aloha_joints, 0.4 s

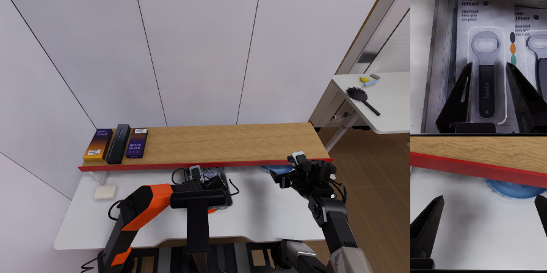R joints -10 59 -52 26 16 -10, 245 -321 205, 81 12 -57, 15 -99 1, 92. L joints -67 120 -85 33 47 -70, 281 5 58, 72 8 -69, 19 -98 9, 35. Camera -106 -14 840, 64 -2 -77, -5 -100 -1
[-1.168, 2.100, -1.490, 0.578, 0.819, -1.219, 0.37, -0.168, 1.030, -0.902, 0.446, 0.275, -0.166, 0.99]

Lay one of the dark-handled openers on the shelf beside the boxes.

[-1.164, 2.110, -1.451, 0.534, 0.810, -1.216, 0.00, -0.168, 1.030, -0.902, 0.446, 0.275, -0.166, 1.00]
